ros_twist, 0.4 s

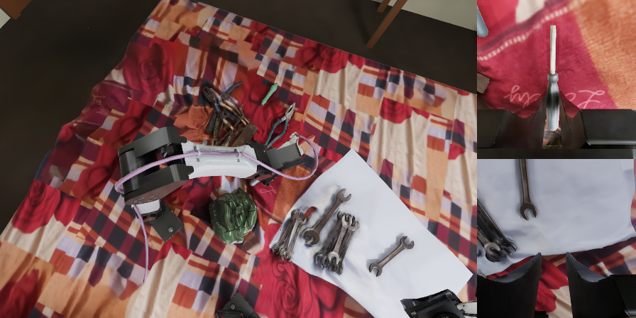R 336 -416 146, 40 -6 -91, -17 -98 -1, 32. L 345 70 21, 38 -2 -93, -10 -100 -1, 15. Camera 155 4 756, 21 22 -95, 73 -68 0

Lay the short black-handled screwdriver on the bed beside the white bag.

right_twist: {linear: {x: 0.000, y: 0.000, z: -0.001}, angular: {x: 0.00, y: 0.00, z: 0.00}}
right_gripper: {position: 0.032}
left_twist: {linear: {x: 0.001, y: -0.001, z: -0.003}, angular: {x: 0.00, y: 0.00, z: 0.00}}
left_gripper: {position: 0.000}
